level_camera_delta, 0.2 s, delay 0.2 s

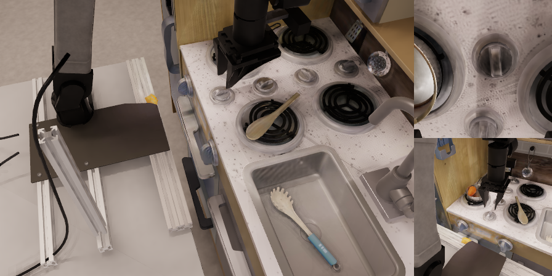R 35 552 552, 1 100 3, 40 3 -92, 37. Camera 675, 0 81 59, 100 0 0

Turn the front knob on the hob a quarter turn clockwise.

R497521500497501502499
